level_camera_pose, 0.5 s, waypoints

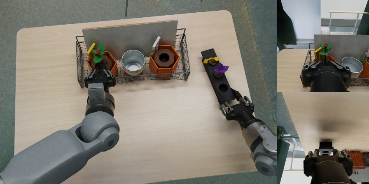R 289 1050 365, -26 53 81, -95 0 -30, 46. L -121 969 444, -7 47 88, 100 0 8, 6. Camera 1077, 0 94 33, 100 0 0
R572762341474553581405500470046 L470742361493547588600500508006

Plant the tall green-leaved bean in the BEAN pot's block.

R572762341475554580405500470020 L470746360493547588600500508000
